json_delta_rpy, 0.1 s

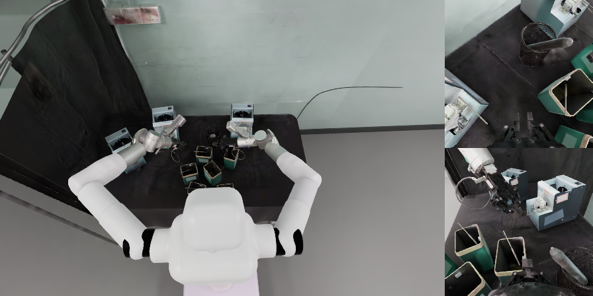R 536 -2 160, 13 92 -37, 98 -17 -7, 0. L 545 166 146, 41 -43 -80, -66 -75 6, 13. Camera -128 -20 1319, 48 -2 -88, -1 -100 1

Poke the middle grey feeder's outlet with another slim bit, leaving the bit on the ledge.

{"left": {"position": {"x": -3.8, "y": -6.8, "z": 4.2}, "rotation": {"roll": 1.4, "pitch": 2.0, "yaw": -3.3}}}
